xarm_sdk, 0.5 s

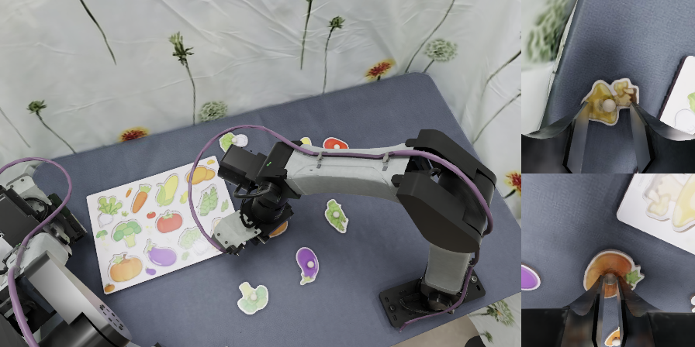R 234 8 23, -12 25 -96, 90 44 0, 13. L 347 421 22, 59 21 -78, 34 -94 0, 43. Camera -13 106 822, 41 -13 -90, -31 -95 0
right.set_servo_cartesian([234.0, 7.5, 22.7, -179.9, -15.9, 116.0])
right.set_gripper_position(126)
left.set_servo_cartesian([346.7, 421.3, 21.5, 179.7, -38.6, 19.8])
left.set_gripper_position(423)

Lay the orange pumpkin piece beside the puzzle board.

right.set_servo_cartesian([232.5, 6.7, 25.5, -180.2, -16.3, 116.1])
right.set_gripper_position(379)
left.set_servo_cartesian([346.9, 421.5, 21.9, 179.8, -38.6, 19.7])
left.set_gripper_position(428)
